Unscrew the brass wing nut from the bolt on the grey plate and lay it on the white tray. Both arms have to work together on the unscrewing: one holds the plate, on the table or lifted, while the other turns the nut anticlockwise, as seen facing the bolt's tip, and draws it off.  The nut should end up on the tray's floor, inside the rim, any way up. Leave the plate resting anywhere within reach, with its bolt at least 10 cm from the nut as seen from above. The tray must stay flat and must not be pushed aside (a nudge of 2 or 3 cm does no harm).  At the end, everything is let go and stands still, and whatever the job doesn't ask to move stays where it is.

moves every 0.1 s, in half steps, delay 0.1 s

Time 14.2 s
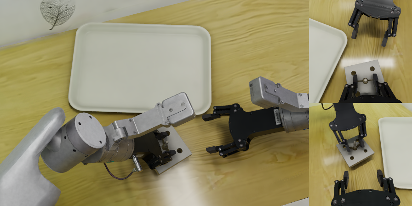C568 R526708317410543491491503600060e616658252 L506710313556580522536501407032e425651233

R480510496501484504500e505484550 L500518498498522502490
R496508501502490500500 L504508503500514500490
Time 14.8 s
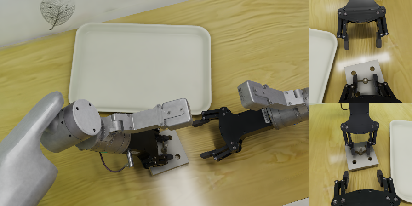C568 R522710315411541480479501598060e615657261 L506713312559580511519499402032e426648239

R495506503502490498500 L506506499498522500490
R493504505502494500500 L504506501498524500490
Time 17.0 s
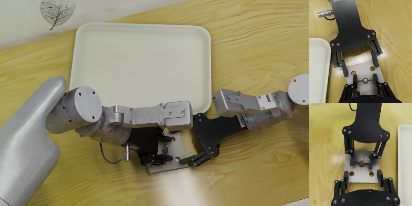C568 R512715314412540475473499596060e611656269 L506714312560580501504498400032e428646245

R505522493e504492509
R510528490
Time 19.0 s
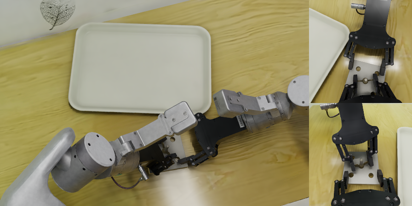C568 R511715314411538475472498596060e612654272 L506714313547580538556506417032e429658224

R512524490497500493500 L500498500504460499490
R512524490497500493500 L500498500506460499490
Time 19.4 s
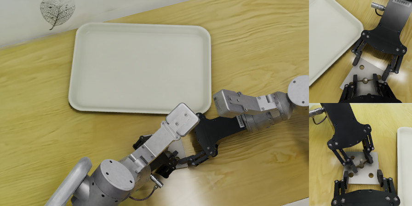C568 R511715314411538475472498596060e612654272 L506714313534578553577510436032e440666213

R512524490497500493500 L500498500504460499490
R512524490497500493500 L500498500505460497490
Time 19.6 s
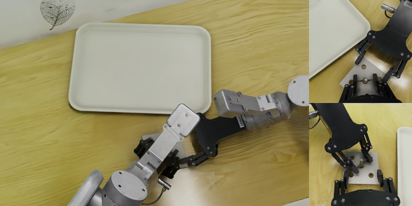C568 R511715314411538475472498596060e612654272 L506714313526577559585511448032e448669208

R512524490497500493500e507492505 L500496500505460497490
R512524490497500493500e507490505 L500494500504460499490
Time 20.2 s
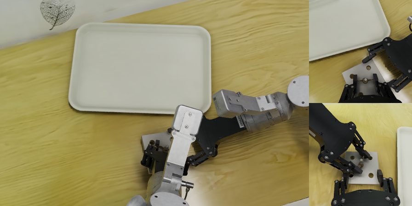C568 R511715314411538476473498596060e613652273 L506712313502573568598513483032e472671197

R512524492497500493500 L504476503e496502509
R512524492497500493500 L504472503e485504515
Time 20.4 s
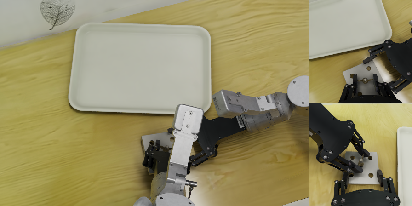C568 R511715314411538475473498596060e613652273 L506711313501573568598513485032e474671197

R512524492497500493500 L503474505
R512524492497500493500 L503478505
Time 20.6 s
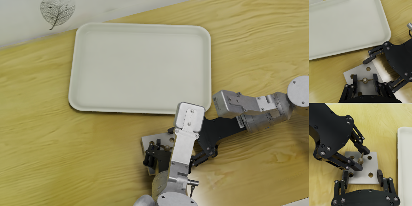C568 R511715314411538475472498596060e613652273 L507708313501573568598513485032e473672198

R512524492497500493500 L501484504
R512524492497500493500 L501484506
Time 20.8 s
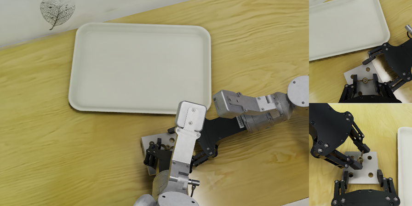C568 R511715314411538475472498596060e613652273 L507707313501573568598513484032e473672198

R512524492497500493500 L499482506e487502514
R512524492497500493500 L499478508e484502517
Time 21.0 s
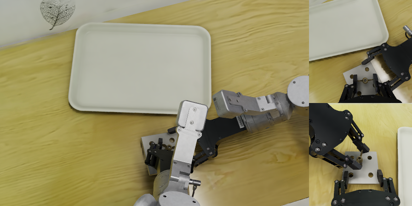C568 R511715314411538475472498596060e613652273 L508706312502574568598512484032e473672198

R512524492497500493500e505494505 L494480509
R512524492497500493500e505494505 L495488507
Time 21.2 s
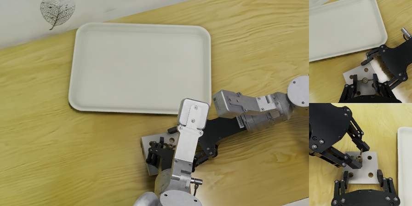C568 R511715314411538475473498596060e613652274 L508704312502573568598513484032e472672200

R514524492497500493500 L495492505
R514524492497500493500 L495494507
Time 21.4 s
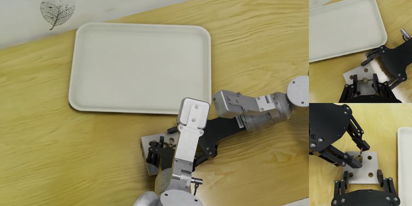C568 R511715314411538475472498596060e613652274 L508704312502573568598513484032e471672200

R514524492497500493500 L495494507
R514524492497500493500 L495494505
R514524492497500493500 L495496505
R514524492497500493500 L495496505
R514524492497500493500 L495498503
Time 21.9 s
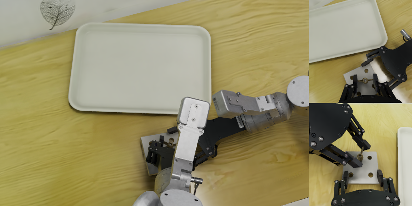C568 R511715314411538475472498596060e613652274 L508704313501573568598513484032e471672200

R514524492497500493500 L496498501
R514524492497500493500
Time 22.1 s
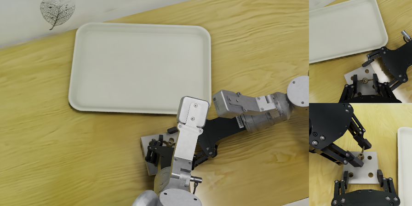C568 R511715314411538475472498596060e613652274 L508703313501573568598513484032e471672200

R514524492497500493500
R514524492497500493500
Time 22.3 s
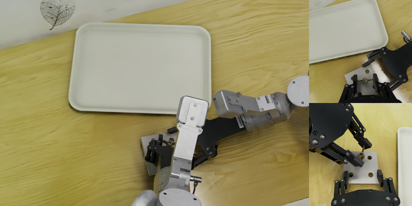C568 R511715314411538475472498596060e613652274 L507703313501573568598513484032e471672201

R514524492497500493500
R507512497497500493500 L490500522498500498490
R500500500497500493500 L481498545
R500496500499500494500 L471494566503498496490
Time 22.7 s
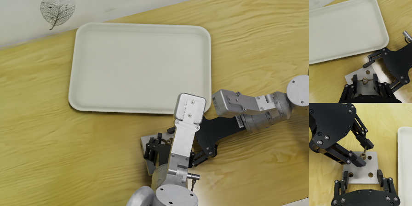C568 R511715314411539475472499596060e613651274 L506704316502574568598512484032e471672202

R502494498 L472496570
R502490498 L470498572503500496490e463496566
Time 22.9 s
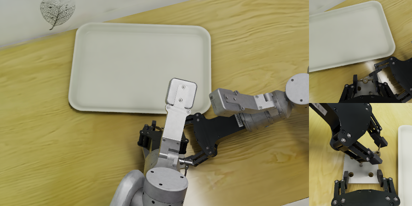C568 R511715314412541475472500596060e614651274 L503704324503573568598510485032e469672209

R500494500 L483496548e464496550
R506488499 L472500550502500498490
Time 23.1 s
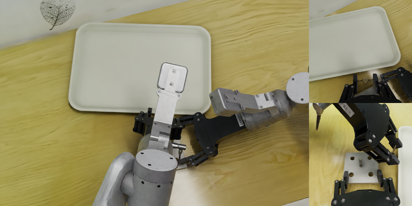C568 R511714313412541475472499596060e614650274 L500703329504572569598509485032e466672214

R515480499 L479506557
R520476500 L466506571501500496490
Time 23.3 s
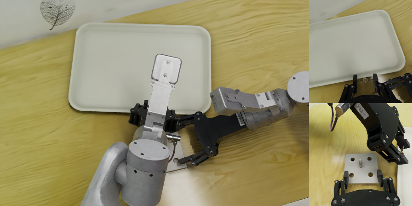C568 R512712314412541475472499596060e615650274 L499704333506572569598507484032e464671218

R515486499 L479502547e469488543
R522486494 L475510546502500498490e464486542
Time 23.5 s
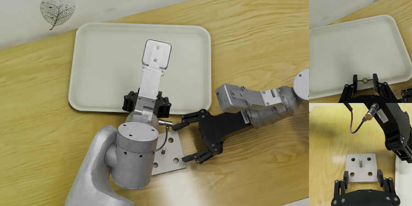C568 R514710314412541475472499596060e618648274 L496704340507572569599505485032e460670224

R532482490 L475522556502500498490
R539482489 L472524560500500498490
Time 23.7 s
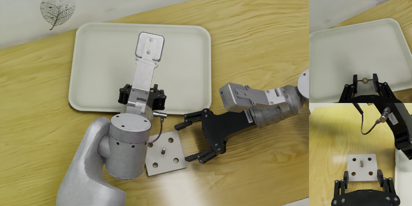C568 R516708313412540475472499596060e620646273 L494707346508571569599504484032e457668228

R528488491 L484514540
R526492491 L488516528501500496490
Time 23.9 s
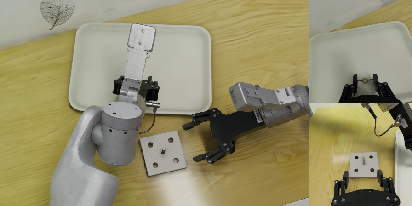C568 R519706313412541475472499596060e623644272 L491708350508572569599504484032e456667231

R529492489 L494526523e480488521
R529494489 L492528519e478488520
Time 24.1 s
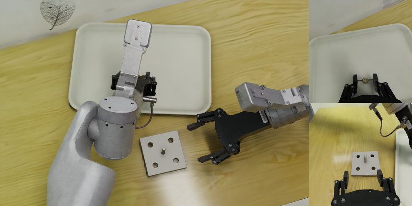C568 R522705312412541475472499596060e624643271 L491711352511571570599501484032e455666234

R524496490 L491522515500502500490
R518496493 L496518511
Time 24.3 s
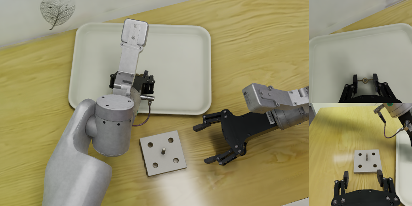C568 R524705311412541475472499596060e626642271 L490712354510571570599501484032e453665235

R513496494 L495514507
R511498494 L499512504
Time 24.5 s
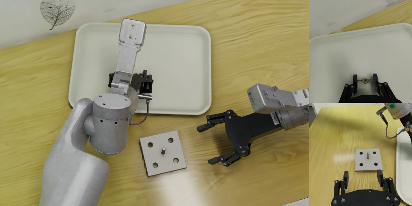C568 R525704311412541475472499596060e627641270 L489714355511571570599500484032e453665236

R511498494 L502512502
R511498494 L502514500
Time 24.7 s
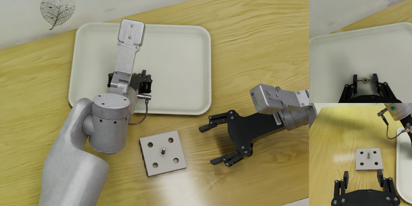C568 R526704310412541475472499596060e628640270 L489715355511571570599501484032e453664236

R511498494 L504514501
R511498494 L504512501
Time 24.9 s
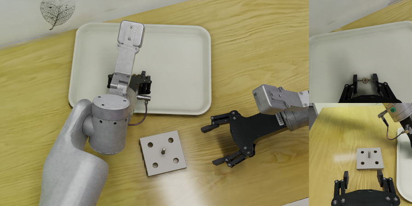C568 R527703310412541475472499596060e628639270 L489717355511571570599501484032e453664236

R507500495 L506506501
R503500496 L506500501
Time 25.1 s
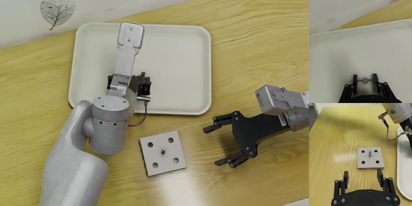C568 R528703310412541475472499596060e629639269 L489718355511571569599501484032e453664236

L506500501e493496503
L506500501
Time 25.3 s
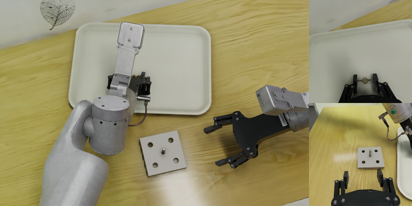C568 R528703310412541475472499596060e629639269 L489718355511571569599500484032e453664236

hold
hold
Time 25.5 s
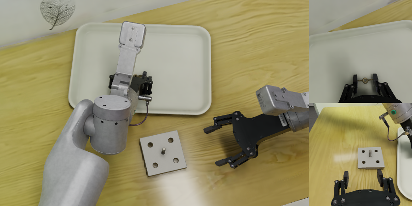C568 R528703310412541475472499596060e629639269 L489717356511571570599501484032e452664237

hold
hold
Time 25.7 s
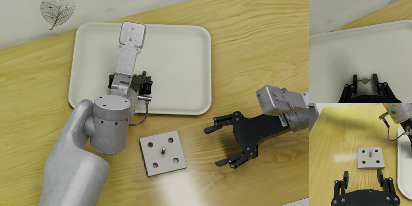C568 R528703310412541475472500596060e629639269 L489717356511571570599501484032e452664237

hold
hold
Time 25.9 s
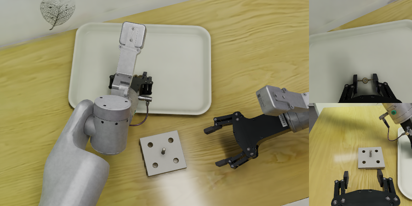C568 R528703310412541475472500596060e629639269 L490718355511571569599500484032e452664237

L498500500500500498517
L498500500500500498517
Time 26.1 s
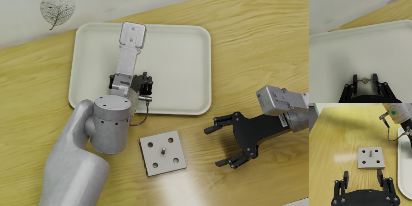C568 R528703310412541475472500596060e629639269 L490718356511571570599500484035e452664237

L500500500500500500513
hold
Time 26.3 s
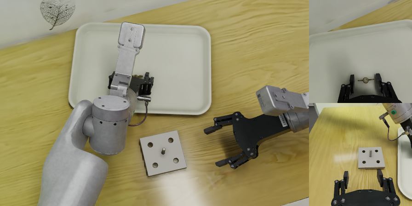C568 R528703310412541475472500596060e629639269 L489718355511571570599500484046e452664237

hold
hold
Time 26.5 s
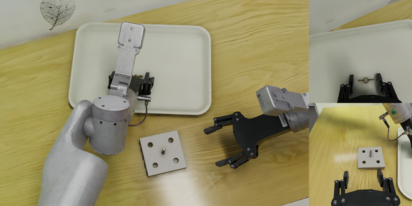C568 R528703310412541475472500596060e629639269 L489718356511571570599500484047e452664237

hold
L500480498
L501460496
L496430489
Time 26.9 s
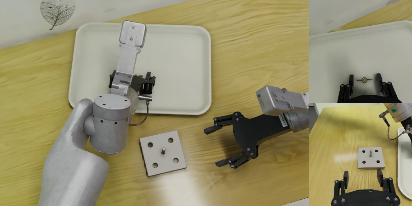C568 R528703310412541475472500596060e629639269 L490714355512571569599500483047e451664236

L492412480
L493424482
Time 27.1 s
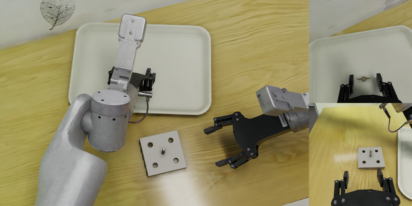C568 R528703310412541475472500596060e629639269 L490707354512571569599500483047e451664236

L493444484
L494476489
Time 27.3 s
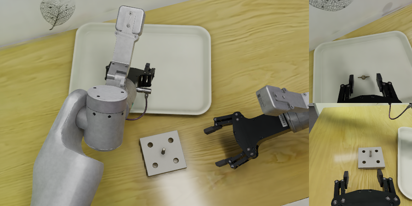C568 R528703310412541475472500596060e629639269 L490699351512571569599500483047e451665235

L494492497e488496500
L496504499e490496500
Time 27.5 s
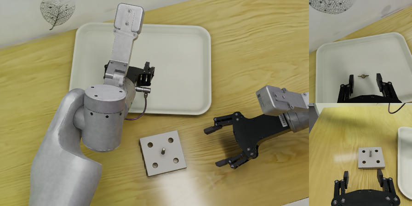C568 R528703310412541475472500596060e629639269 L489698351512571569599499484047e450664234

L496500501
hold
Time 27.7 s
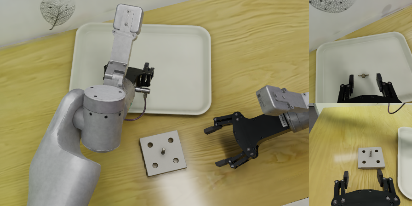C568 R528703310412541475472500596060e629639269 L489698351512571570599500484047e450664235

hold
hold
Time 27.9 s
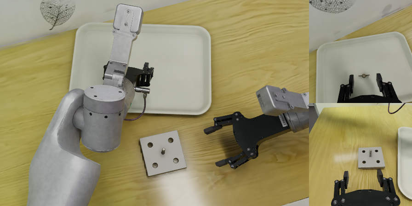C568 R528703310412541475472500596060e629639269 L489698351511571570599500484047e450664235

hold
hold
